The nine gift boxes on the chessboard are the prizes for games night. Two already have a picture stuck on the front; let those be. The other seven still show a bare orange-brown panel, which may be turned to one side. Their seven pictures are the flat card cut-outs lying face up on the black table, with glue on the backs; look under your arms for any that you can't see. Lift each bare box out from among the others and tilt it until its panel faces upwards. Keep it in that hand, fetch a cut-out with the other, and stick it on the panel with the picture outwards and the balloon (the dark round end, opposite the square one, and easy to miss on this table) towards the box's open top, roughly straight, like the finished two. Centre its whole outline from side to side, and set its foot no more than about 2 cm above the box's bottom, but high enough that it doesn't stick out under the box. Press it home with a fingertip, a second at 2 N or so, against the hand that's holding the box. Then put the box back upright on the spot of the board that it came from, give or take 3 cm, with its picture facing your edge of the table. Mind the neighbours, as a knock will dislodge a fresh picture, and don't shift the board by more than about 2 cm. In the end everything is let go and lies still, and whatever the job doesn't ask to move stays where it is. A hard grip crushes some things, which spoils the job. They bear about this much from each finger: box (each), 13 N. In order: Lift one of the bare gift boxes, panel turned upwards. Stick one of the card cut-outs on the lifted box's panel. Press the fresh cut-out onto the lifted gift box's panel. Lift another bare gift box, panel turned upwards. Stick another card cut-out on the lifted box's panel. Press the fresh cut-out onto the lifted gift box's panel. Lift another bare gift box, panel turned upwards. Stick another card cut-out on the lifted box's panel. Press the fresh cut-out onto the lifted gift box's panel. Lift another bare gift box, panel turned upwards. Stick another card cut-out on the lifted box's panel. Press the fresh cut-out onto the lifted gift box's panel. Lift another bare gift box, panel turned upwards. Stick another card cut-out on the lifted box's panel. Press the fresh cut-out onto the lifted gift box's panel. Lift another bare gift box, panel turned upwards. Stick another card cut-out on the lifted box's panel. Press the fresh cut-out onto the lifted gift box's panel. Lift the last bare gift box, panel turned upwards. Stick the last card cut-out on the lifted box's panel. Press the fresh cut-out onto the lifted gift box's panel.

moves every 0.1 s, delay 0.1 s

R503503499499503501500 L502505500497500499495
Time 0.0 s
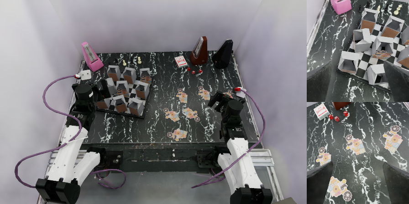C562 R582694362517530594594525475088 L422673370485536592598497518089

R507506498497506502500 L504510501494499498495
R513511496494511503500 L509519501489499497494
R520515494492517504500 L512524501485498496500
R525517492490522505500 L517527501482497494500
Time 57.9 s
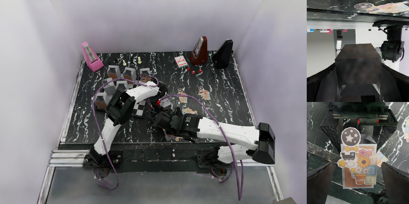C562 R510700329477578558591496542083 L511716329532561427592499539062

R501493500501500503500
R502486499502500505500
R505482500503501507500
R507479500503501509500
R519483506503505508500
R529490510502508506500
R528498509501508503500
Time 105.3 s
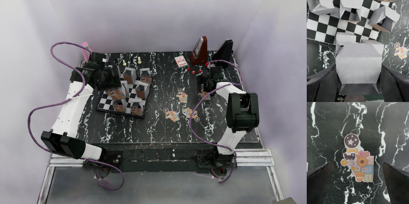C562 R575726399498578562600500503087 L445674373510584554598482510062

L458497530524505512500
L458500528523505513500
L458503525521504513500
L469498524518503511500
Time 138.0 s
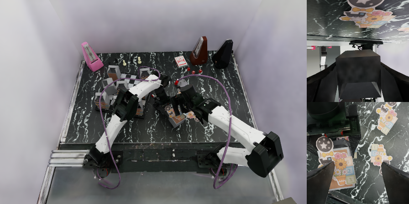C562 R529702357473574561591499542083 L519723350535574443585499552062

R504518496496500496500
R504516496496500497500
R505513496497500497500
R505511496
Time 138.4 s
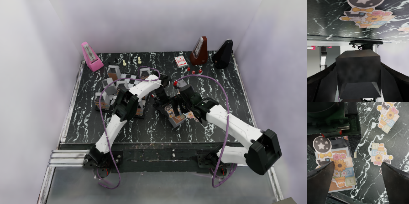C562 R529704357474576559591498542083 L519723350535574443585499552062

R504510495
R504509495
R504509495
R505509496
R504508496
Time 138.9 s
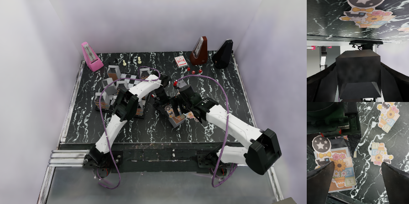C562 R529704357474577559591498542083 L519723350535574443585499552062

R503505498
R501502499
R501501499
R501501499
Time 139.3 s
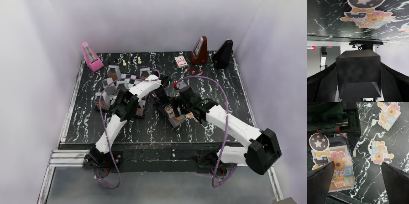C562 R530706356475577558591498542083 L519723350535575444585499552062

R502501499
R502501499
R501501499
R501501499
R501501499
R501501499
R501501499
hold
R501501499
R501501499
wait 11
R502494498502501502500
R503486498504501503500
R504474496508501506500
R503461497512501509500
R501452499515500512500
R500448501516500513500
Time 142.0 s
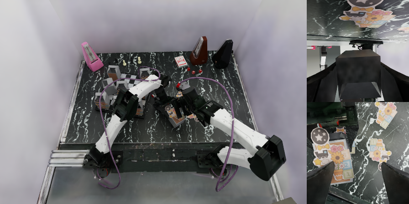C562 R532701354473574562591498542083 L519723350535574443585499552062

R499464496508498510506
R498479491500496506506
R498490482491492504505 L499499501503501502500
R498492474487488504500 L499498502506502503500
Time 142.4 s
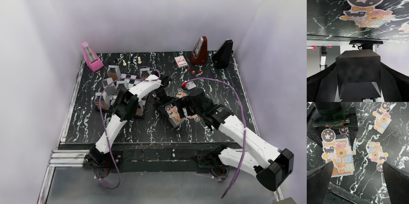C562 R534694351468568566590501543087 L519723350535574443585499552062

R497483473487487505500 L498495504511503505500
R496477473488486506500 L496493508517505507500
R495473478491487506500 L494488511523507508500
R495474483494489506500 L493485514526508509500
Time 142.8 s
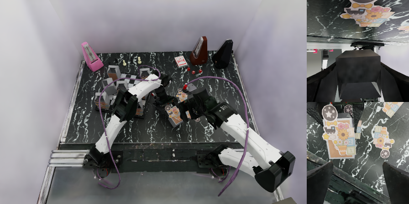C562 R536694343464578552587507550088 L519721351532579448587497550062

R494479489497492506500 L488480518529508509500
R493482494499494506500 L484478523530508509500
R492483499501496506500 L476476528530508509500
R491481503503497506500 L472474532531508509500
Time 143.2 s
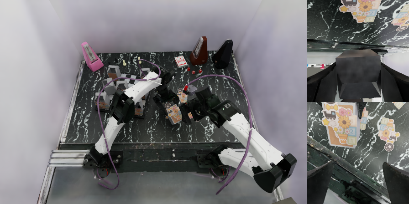C562 R537693339461581544584510554088 L517715353526589463590492543062

R490480505504498507500 L476483527524506508500
R490480506504498507500 L474483529523505507500
R491482506504499506500 L471483533523505507500
R494489504503499504500 L472485534522504506500
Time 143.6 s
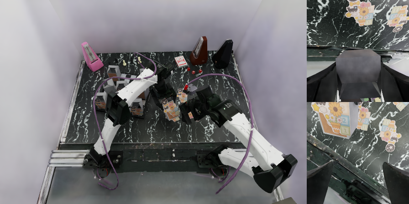C562 R536691339459580544582512556088 L511705358520597484593486534062

R496495503502500503500 L468482538523503506500
R497498502 L466480540524503506500
R498498503 L467483539523503507500
R499498502 L466484542523503507500
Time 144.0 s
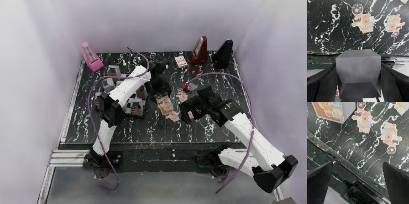C562 R535689339456578544581514556088 L504697365518598500594483528062

L466484544524502507500
L467485544523502507500
L466483546524502507500
R501502500 L466480548525502506500
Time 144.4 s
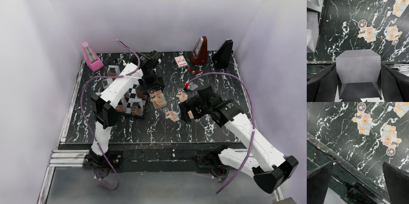C562 R534688340455577546581513557088 L495690372516598516596481522062

R501502500 L465480548525502506500
R501502500 L464480550525502506500
R501502500 L465480553526501507500
R501502500 L465480554526501507500
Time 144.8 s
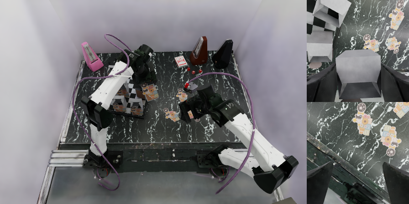C562 R534688340455577546581514557088 L485683380515594532597479516062

R501502500 L475487545520500506500
R501502500 L475488547520500506500
R500502499 L474487550521500506500
R500502499 L470486555524501507500
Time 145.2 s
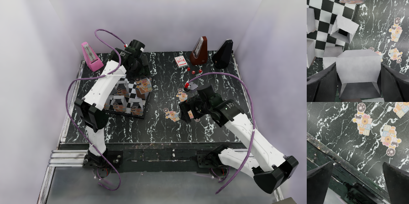C562 R534688340455577546581514556088 L479679387514589543597480511062

R500502499 L474487548521499506500
R500502500 L475485551522499506500
R500502499 L475486554523500506500
R500502499 L471488560525500507500
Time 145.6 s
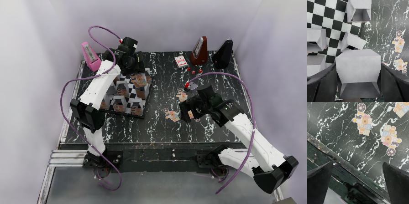C562 R534688340455577546582514556088 L472676397513582555598481506062

R500502499 L474490551521498506500
R500502499 L474492553522498507500
R500502499 L475493554523499507500
L472498556523499508500
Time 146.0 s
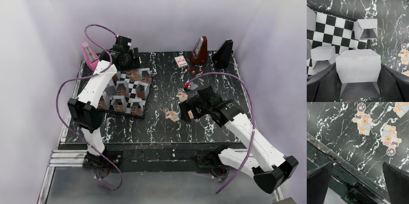C562 R534688340455577546582514556088 L466677406511575565599484501062

L475495550520497507500
L478497545518497506500
L483499540516497506500
L484507537514497506500
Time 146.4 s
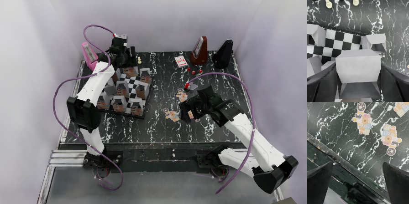C562 R534688340456577546582514556088 L460679414509569572599489498062

L482507534512497506500
L483505533512496505500
L485503531511496505500
L487505529510496504500
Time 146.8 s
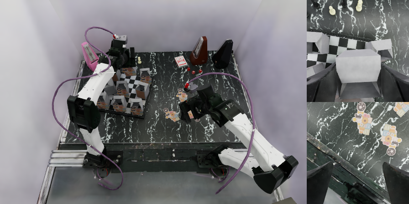C562 R534688340456577546582514556088 L458682418508565575600492496062

L488507527509496504500
L488509527508495504500
L487510526508495504500
L488509526508495504500
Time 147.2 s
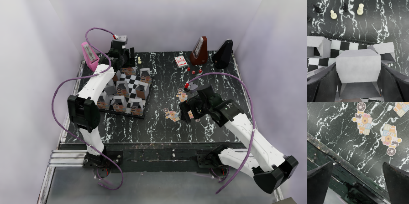C562 R534688340456577546582514556088 L458682420508563577600493495062

L488509524507495504500
L488507523506495503500
L489506522506494503500
L489507521505494503500
